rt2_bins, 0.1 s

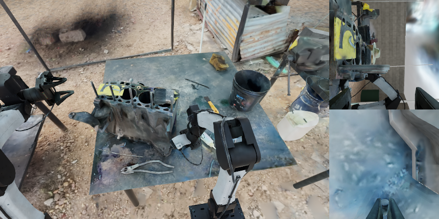R 295 -239 16, -3 32 -95, 92 38 10, 9. L 474 231 323, 26 -96 0, 1 0 100, 65. Camera -90 -86 799, 63 -9 -77, -14 -99 0

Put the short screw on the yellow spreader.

0 127 127 133 128 128 128 254 128 128 128 128 128 128 86
